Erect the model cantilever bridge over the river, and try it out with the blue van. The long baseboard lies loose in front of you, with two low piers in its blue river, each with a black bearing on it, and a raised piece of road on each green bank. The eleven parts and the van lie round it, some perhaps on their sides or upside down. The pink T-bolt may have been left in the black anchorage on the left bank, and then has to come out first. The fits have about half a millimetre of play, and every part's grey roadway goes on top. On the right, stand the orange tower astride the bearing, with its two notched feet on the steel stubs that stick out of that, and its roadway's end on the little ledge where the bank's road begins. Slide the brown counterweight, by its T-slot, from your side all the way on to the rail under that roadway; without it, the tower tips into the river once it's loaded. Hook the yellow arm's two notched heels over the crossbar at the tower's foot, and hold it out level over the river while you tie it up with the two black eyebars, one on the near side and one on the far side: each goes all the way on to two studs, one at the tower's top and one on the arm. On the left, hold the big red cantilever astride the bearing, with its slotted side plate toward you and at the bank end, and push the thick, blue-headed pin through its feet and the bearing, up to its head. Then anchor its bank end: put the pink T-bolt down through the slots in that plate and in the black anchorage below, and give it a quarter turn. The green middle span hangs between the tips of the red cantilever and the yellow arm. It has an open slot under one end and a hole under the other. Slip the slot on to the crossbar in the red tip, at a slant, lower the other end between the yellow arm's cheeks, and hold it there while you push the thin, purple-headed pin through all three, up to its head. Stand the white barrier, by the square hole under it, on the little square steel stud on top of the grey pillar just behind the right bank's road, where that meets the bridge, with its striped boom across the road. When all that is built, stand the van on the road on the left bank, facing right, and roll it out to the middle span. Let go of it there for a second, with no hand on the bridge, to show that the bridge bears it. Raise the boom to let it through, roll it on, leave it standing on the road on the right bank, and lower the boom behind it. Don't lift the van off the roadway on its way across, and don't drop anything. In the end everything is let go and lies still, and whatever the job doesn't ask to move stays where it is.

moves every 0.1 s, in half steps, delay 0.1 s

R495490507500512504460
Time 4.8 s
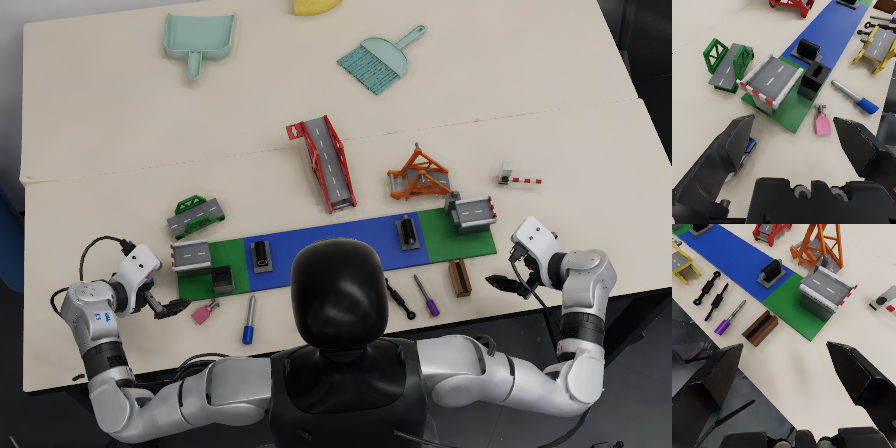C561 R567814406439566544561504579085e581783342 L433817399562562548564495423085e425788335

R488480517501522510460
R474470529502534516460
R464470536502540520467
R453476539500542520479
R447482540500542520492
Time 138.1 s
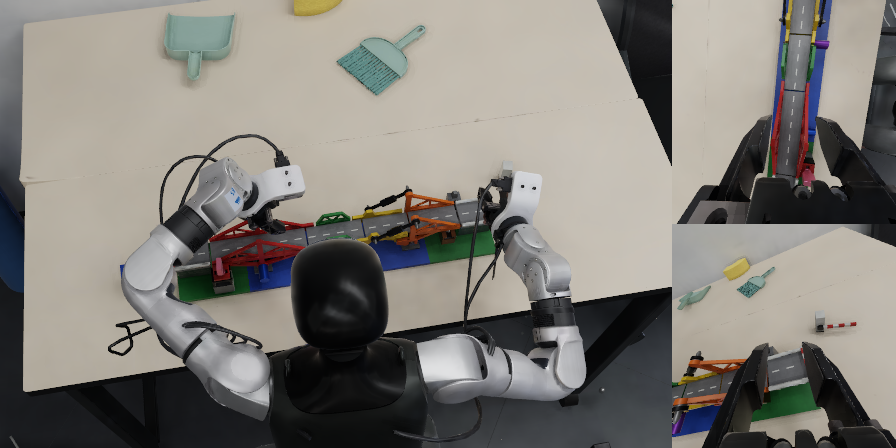C561 R565803437486544589596527501033e578788352 L475797418540590516522508403046e436755372

R572574573495516457500 L361530500495518530500
R556566555496512465500 L355546487486516535500
R545554542497510471500 L348550476482512536500
R536530520498508482500 L343552464480504536500
R527508509501506488500 L344550456480496536500
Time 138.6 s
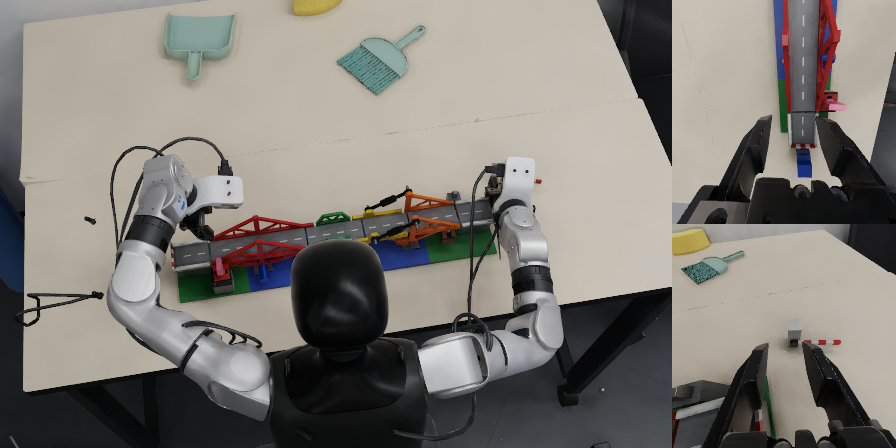C561 R573817450502548588600506495033e572790364 L449802417523597508509506401046e431756367

R522498501501504494500 L362556454484488530500
R518494502 L380560456489484525500
R516492502 L410556463494484517500
R516492502500504496500 L431548472498484514500
R512490503 L460530481499490508500
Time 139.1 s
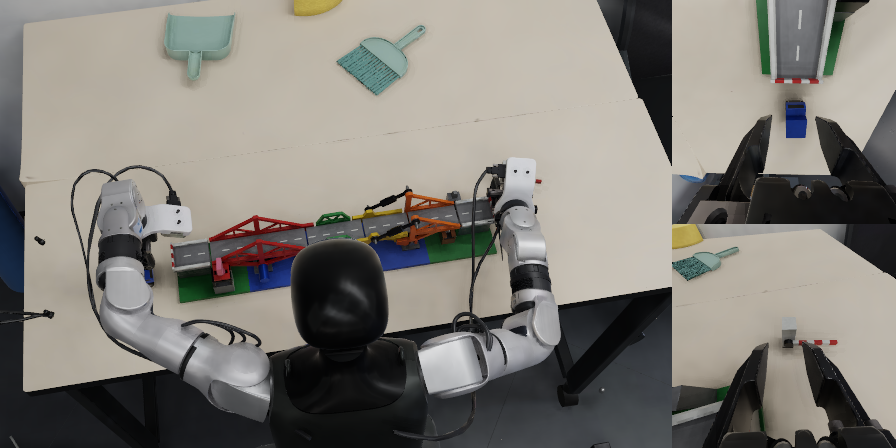C561 R575819451504548587600502494033e571790365 L421814409503600499516499401046e428760364

R512490503 L475516487499494506500
R510492501 L487508490
R506494501 L489506491
R502494500 L491506491496496502500
L491506491496496502500
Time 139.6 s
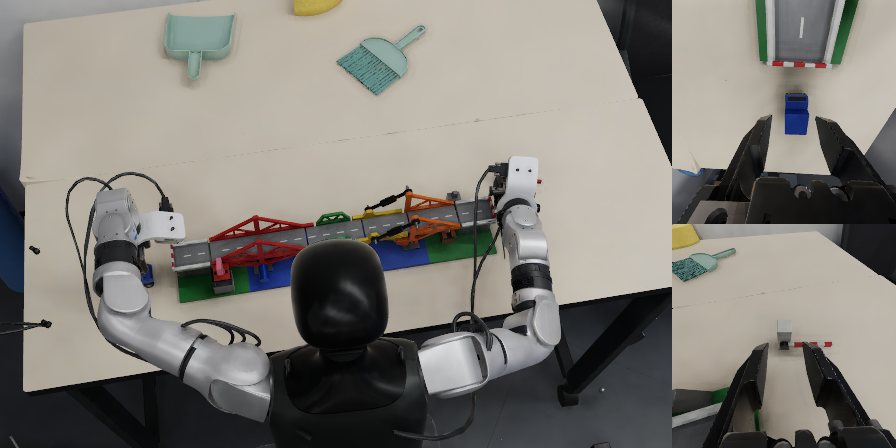C561 R576818451506548587600501492033e572790365 L418816408501600501518501402046e428761363

L493506491
L497504494
L498502498
hold
hold
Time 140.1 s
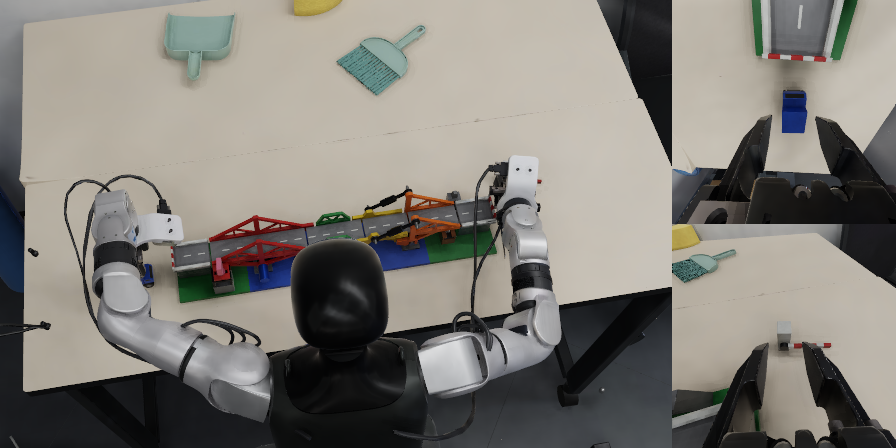C561 R576817451506548588600501492033e572789365 L417817407500600500520500402046e427761362

hold
hold
R502508514
R505514527
R505520527
R502526518
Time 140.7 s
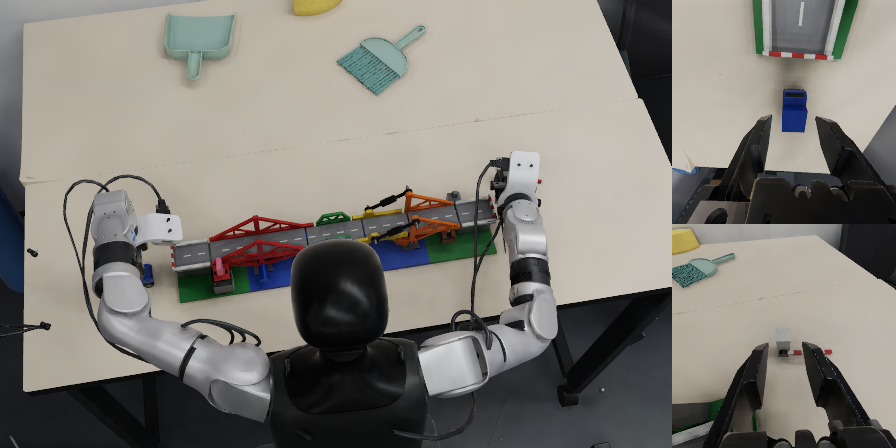C561 R577817454506547588600502492033e570789368 L417817407500600500520500402046e428761363

R500522516
R498518518
R498516516
R497514512
R495514511
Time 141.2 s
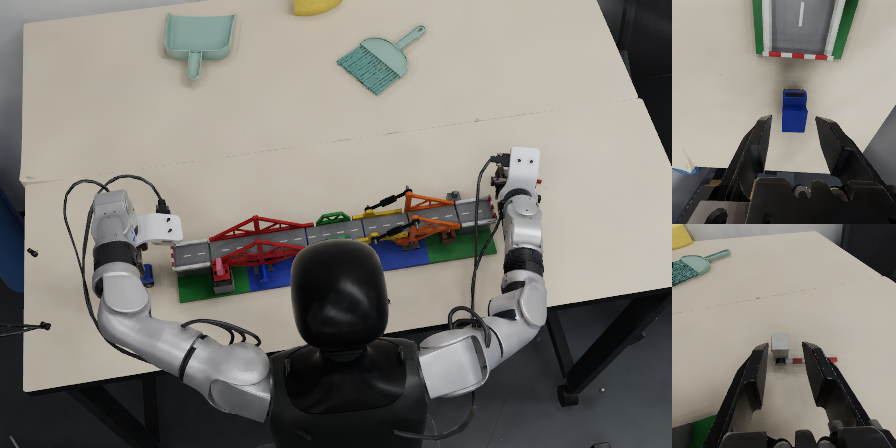C561 R578820458507548588600502491033e567788373 L417817407500600500520500402046e428761363

R492514513
R492514513
R493512507
R492508503
R490504503
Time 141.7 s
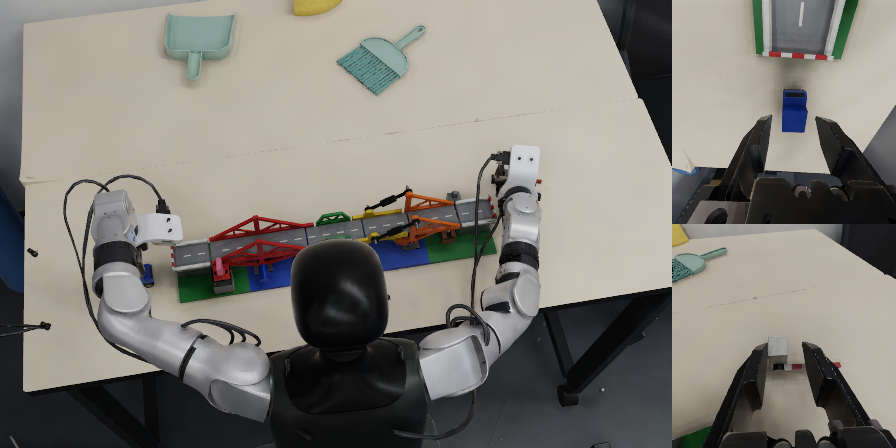C561 R579822459507548588600502491033e564787376 L417817407500600500520500402046e428761363

R489504505
R489504505498496500474
R492502503498498500474
R494502499500498500486
R496502500500500500490
